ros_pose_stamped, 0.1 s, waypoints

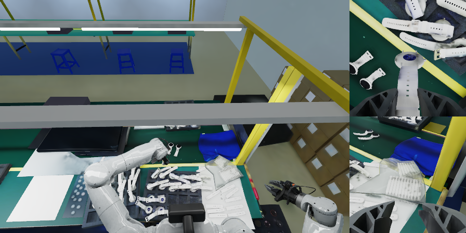R 257 -511 273, 72 39 -57, 49 -87 3, 32. L 486 108 200, 31 -5 -95, -57 79 -22, 19. Camera -82 51 1178, 71 -3 -71, -3 -100 1
right_pose: {position: {x: 0.2568, y: -0.5113, z: 0.2731}, orientation: {x: -0.856, y: -0.232, z: -0.450, w: 0.104}}
right_gripper: {position: 0.0320}
left_pose: {position: {x: 0.4856, y: 0.1081, z: 0.2002}, orientation: {x: -0.315, y: 0.935, z: -0.072, w: 0.142}}
left_gripper: {position: 0.0191}

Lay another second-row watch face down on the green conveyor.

right_gripper: {position: 0.0317}
left_pose: {position: {x: 0.5300, y: 0.1194, z: 0.1732}, orientation: {x: -0.320, y: 0.927, z: -0.066, w: 0.184}}
left_gripper: {position: 0.0000}
